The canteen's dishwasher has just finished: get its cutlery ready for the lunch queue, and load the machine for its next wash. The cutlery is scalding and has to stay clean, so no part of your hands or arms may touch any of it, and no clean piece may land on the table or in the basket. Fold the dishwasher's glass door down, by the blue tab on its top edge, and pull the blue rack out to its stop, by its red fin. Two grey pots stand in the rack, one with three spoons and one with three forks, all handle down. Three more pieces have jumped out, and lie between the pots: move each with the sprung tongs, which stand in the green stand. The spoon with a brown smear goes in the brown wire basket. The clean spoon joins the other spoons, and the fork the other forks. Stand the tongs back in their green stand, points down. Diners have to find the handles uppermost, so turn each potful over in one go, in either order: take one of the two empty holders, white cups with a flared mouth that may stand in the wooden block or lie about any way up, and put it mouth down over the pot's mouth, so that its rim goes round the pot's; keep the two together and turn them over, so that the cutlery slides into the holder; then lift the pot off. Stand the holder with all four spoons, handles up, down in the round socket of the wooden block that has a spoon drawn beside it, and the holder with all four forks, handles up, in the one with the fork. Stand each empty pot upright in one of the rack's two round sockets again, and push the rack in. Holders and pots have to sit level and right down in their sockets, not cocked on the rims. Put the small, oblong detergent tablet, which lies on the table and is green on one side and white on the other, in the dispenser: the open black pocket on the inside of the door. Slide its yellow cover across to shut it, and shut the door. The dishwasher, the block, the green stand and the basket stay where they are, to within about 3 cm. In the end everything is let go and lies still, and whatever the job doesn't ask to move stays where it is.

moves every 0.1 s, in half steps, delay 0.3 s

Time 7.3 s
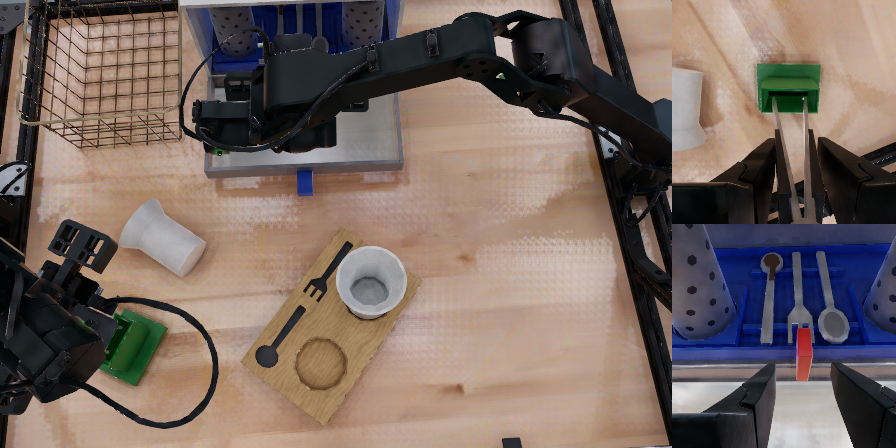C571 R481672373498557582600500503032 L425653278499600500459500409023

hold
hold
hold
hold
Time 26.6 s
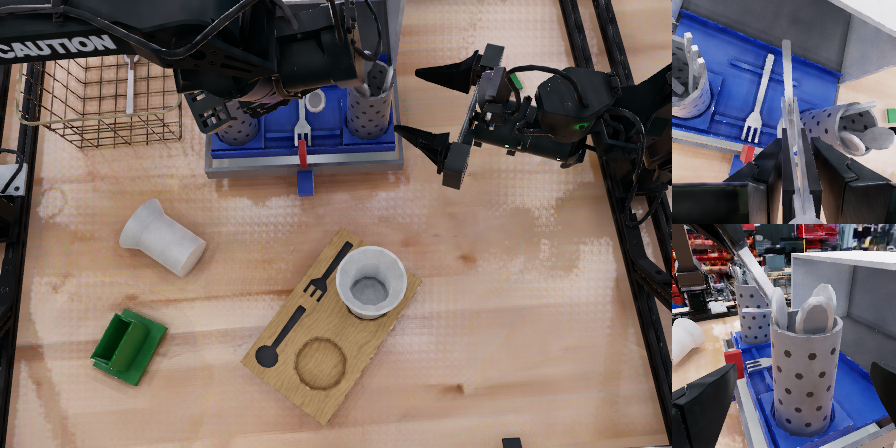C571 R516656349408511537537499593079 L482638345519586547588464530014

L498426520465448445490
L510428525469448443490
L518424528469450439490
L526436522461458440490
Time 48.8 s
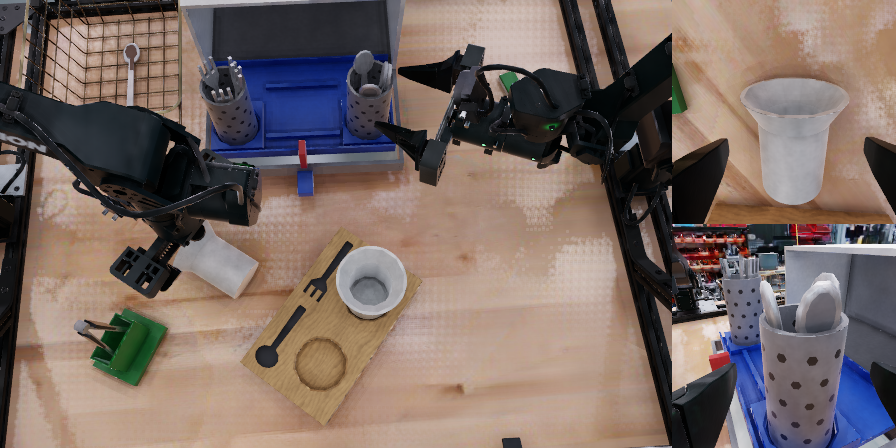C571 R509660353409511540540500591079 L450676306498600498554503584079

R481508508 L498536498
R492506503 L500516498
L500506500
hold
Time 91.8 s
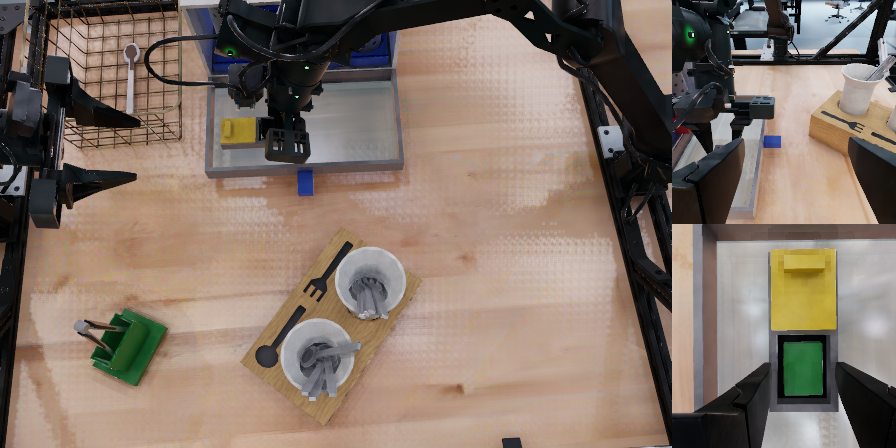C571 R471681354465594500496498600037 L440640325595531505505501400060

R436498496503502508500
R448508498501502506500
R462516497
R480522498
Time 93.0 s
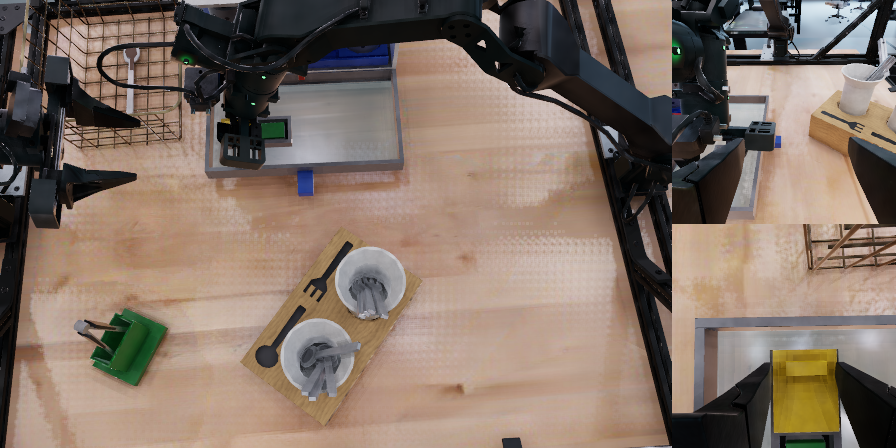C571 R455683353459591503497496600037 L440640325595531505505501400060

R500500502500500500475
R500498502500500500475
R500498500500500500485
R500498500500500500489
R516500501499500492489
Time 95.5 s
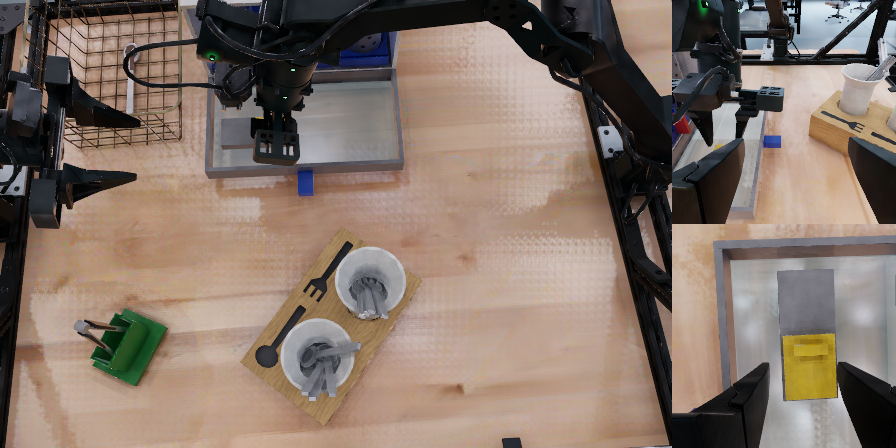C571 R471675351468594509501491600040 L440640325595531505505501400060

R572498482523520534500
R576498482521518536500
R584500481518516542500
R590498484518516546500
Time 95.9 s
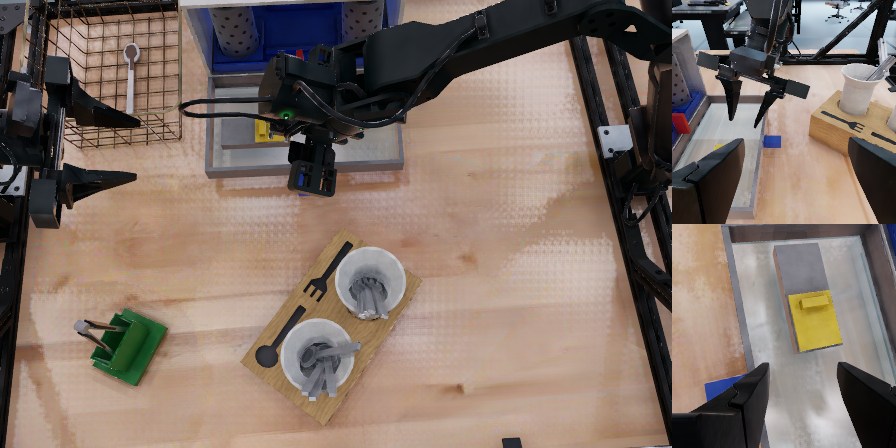C571 R482673346453583531518475595040 L440640325595531505505501400060

R598504478514512551500
R606508477511512553500
R604520477504506549500
R598530478498502544500
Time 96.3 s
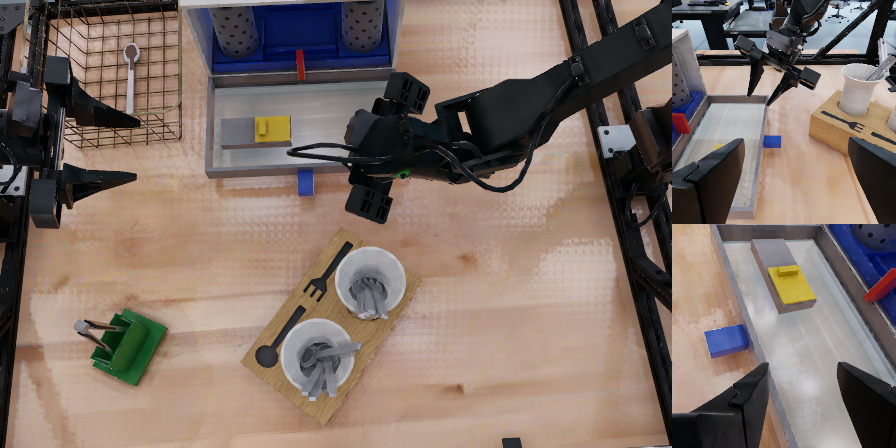C571 R499672342435561546536470589040 L440640325595531505505501400060

R569556486483496529500
R543572490475488516500
R506568499473486506500
R484556503480488502500
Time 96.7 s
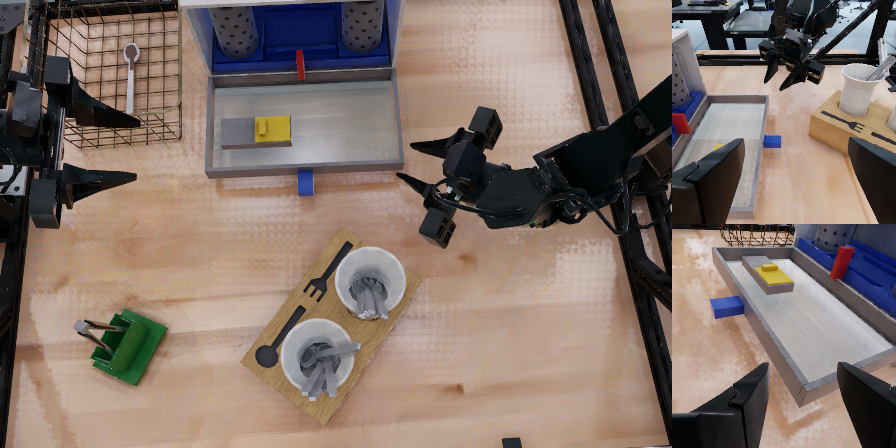C571 R519676337421536549546482587040 L440640325595531505505501400060

R463536511490494503500
R456526516
R461516515
R471514514
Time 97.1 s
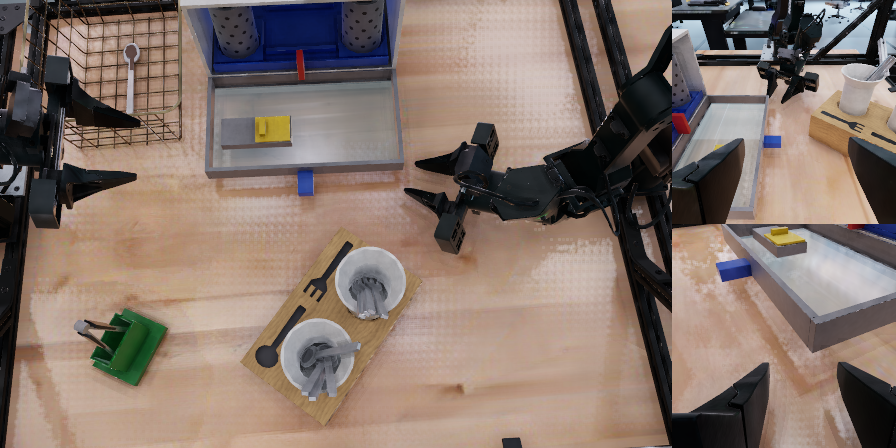C571 R519689337416539537540499592040 L440640325595531505505501400060

R485506507
R496502504
hold
hold
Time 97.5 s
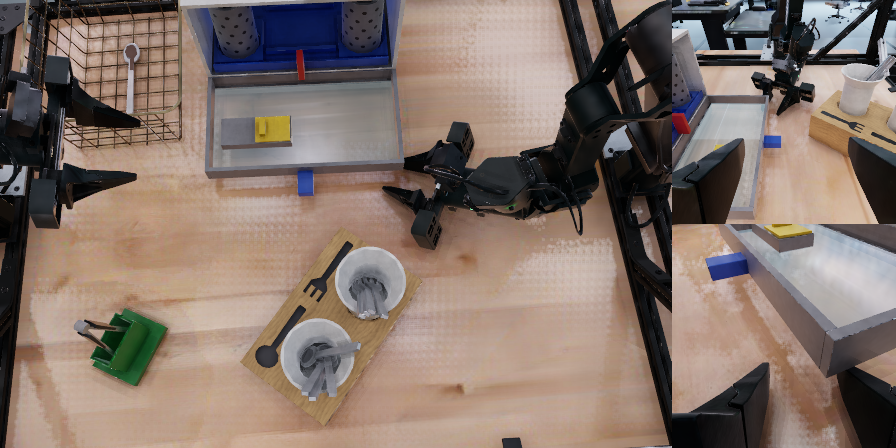C571 R513692340415539536539500592040 L440640325595531505505501400060

hold
R496488502502500500500
R492472501502500502500
R492438501505504510500
R490408497506506521500
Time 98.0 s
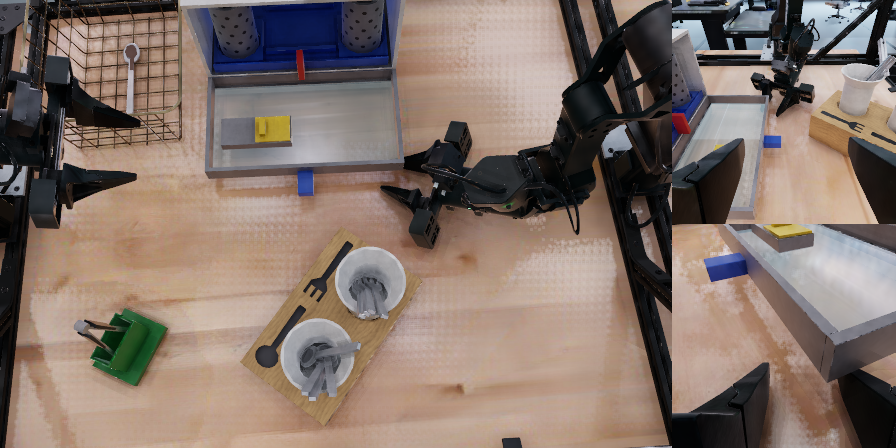C571 R512692340415539536539500592040 L440640325595531505505501400060

R491394509508508525500
R496396522508508521500
R497400536505508514500
R496406548501506508500
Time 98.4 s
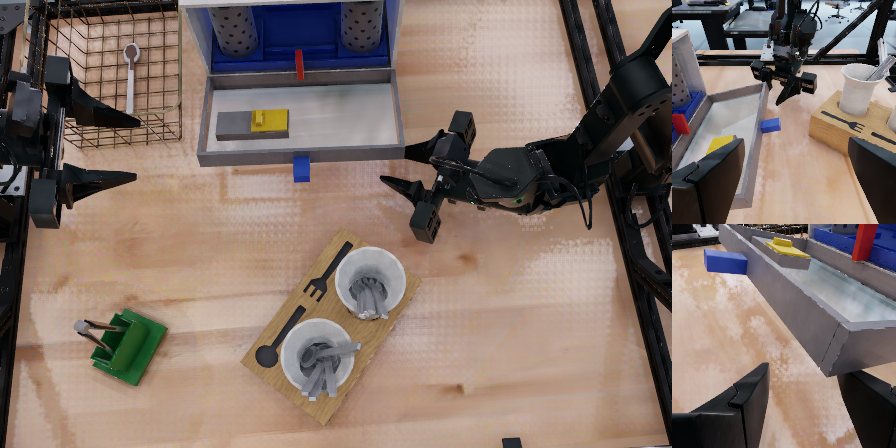C571 R511681340414532539541498591040 L440640325595531505505501400060

R495416562501506506500
R496424572502508504500
R496438574502508504500
R496450572502506504500
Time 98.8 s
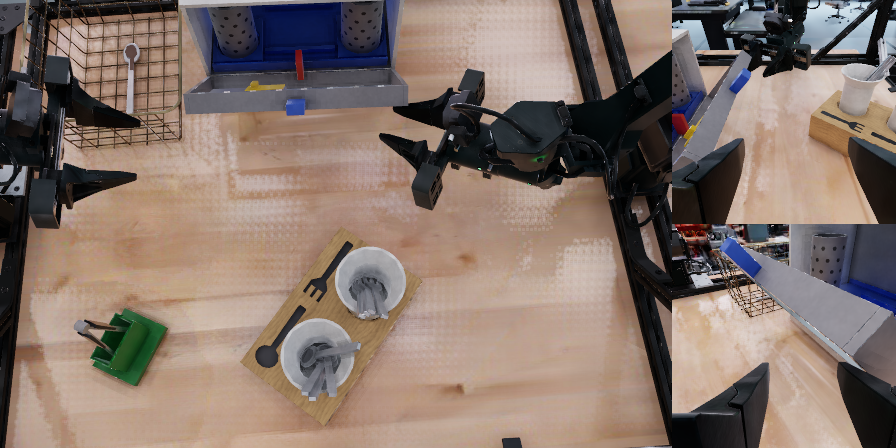C571 R510662347413524544545499589040 L440640325595531505505501400060

R497466560502504504500
R498478550
R499490532
R500492522502502502500
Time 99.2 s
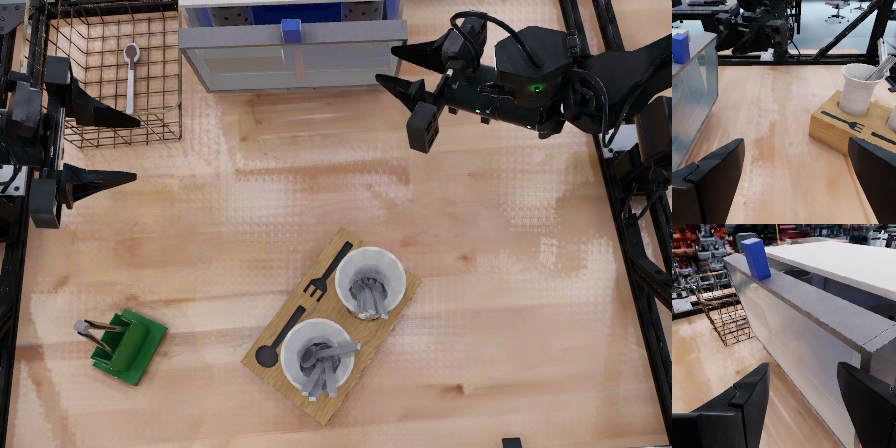C571 R509651361415522547548500588040 L440640325595531505505501400060

R501496512
R501498506
R501496506
R501498506
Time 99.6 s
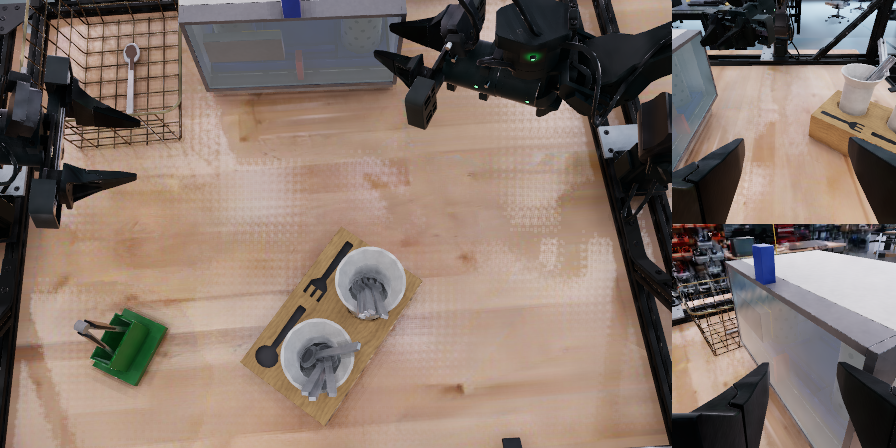C571 R509649366414521547548500588039 L440640325595531505505501400060

R500498504
R500498504
R501496506
R501498506
R502498504
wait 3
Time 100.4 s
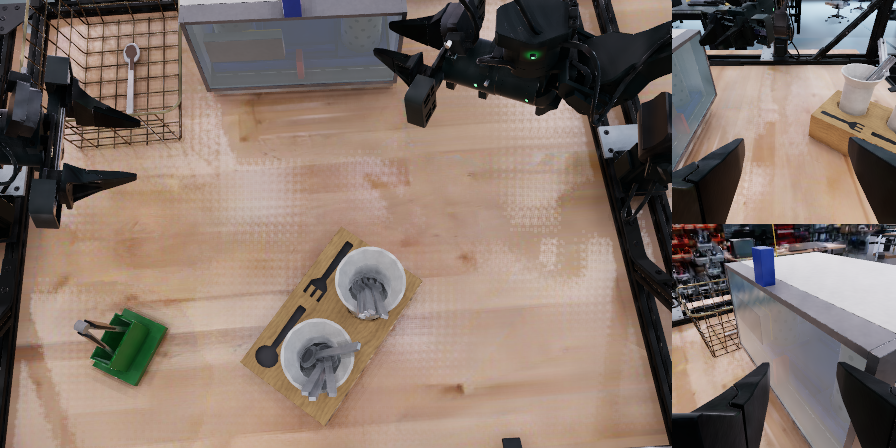C571 R509649367414520547548500588039 L440640325595531505505501400060

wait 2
R504498482500502500521
R507498464500502500521
R531494444500500500513
R554492432
R549494444
R533496465
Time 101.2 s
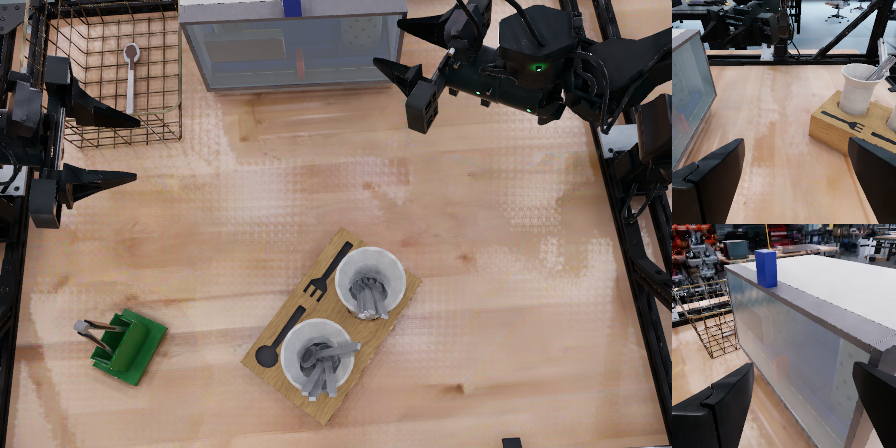C571 R511648363416519550551499586059 L440640325595531505505501400060

R514498483
R503502490
R500504496
R498502496
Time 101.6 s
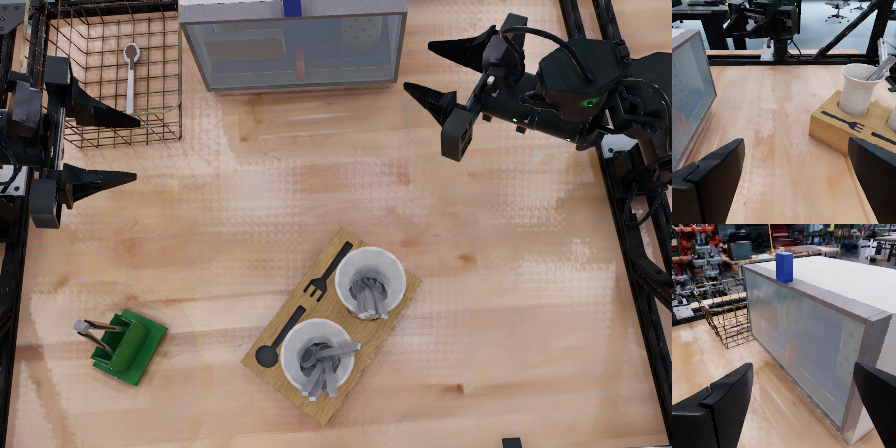C571 R519646354416519550551499586060 L440640325595531505505501400060

R498502496
R498502496
hold
hold
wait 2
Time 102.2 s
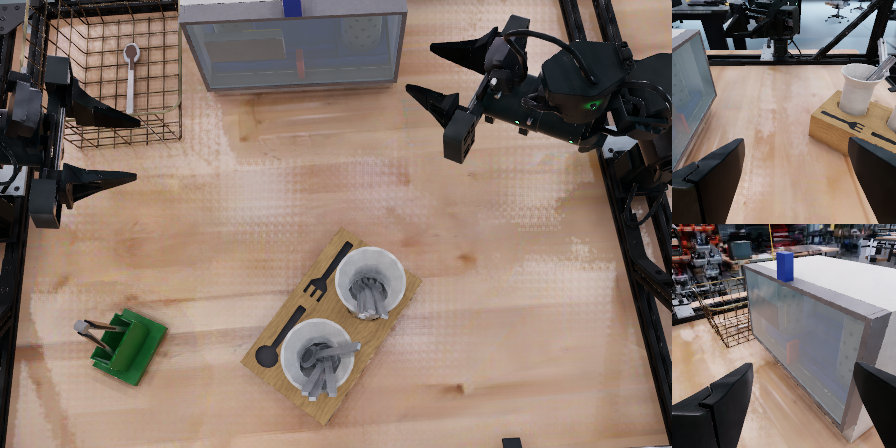C571 R519646354416520550551499586060 L440640325595531505505501400060

hold
hold
hold
hold
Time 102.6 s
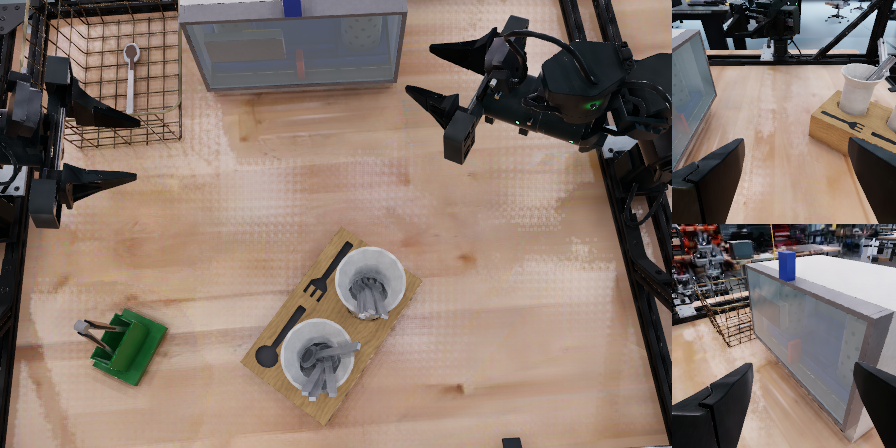C571 R519646354415520549550499586060 L440640325595531505505501400060

hold
hold
hold
hold
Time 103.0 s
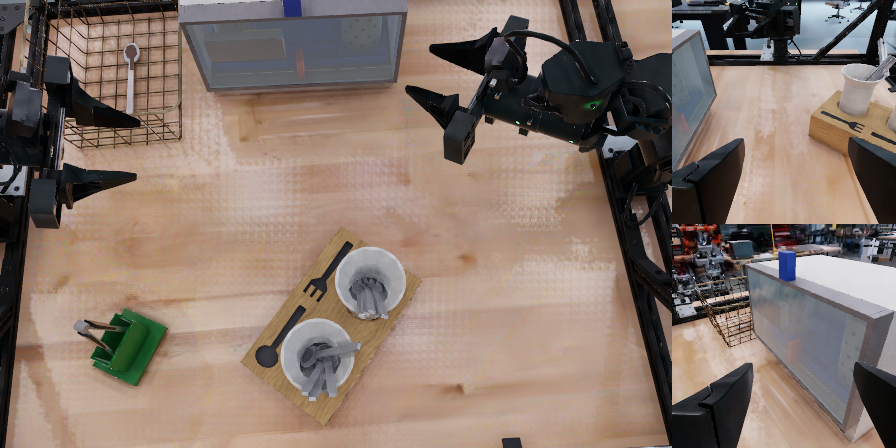C571 R519646354415520549550499586060 L440640325595531505505501400060

hold
hold
hold
hold
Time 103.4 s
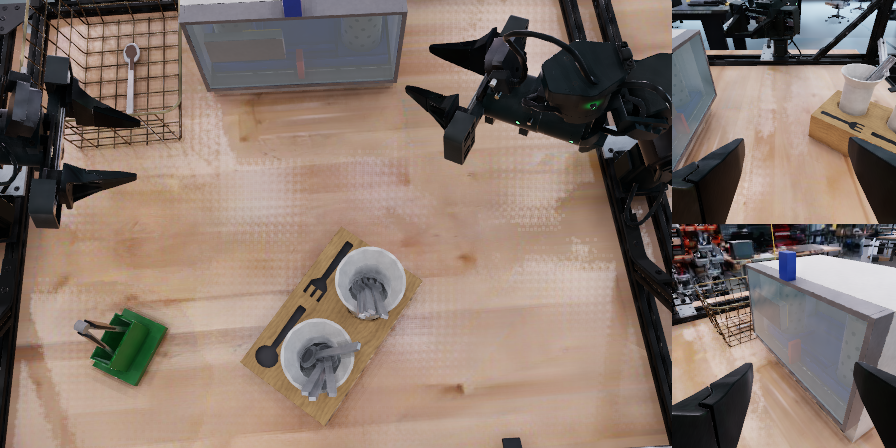C571 R519646354415520549550499587060 L440640325595531505505501400060

done
